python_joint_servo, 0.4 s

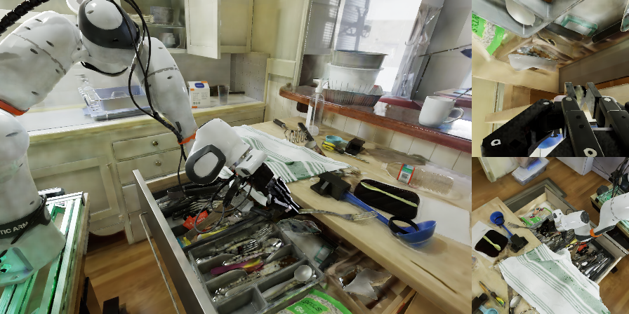R joints 36 50 -45 -126 23 201 33, 661 -207 -9, 57 -54 -62, 69 73 0, 18. Camera 273 -598 417, 40 80 -45, 90 -43 4
arm.servo_j([0.630, 0.877, -0.790, -2.201, 0.401, 3.504, 0.569])
arm.gripper.move(0.018)

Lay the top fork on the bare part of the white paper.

arm.servo_j([0.701, 0.783, -0.876, -2.240, 0.381, 3.440, 0.533])
arm.gripper.move(0.000)
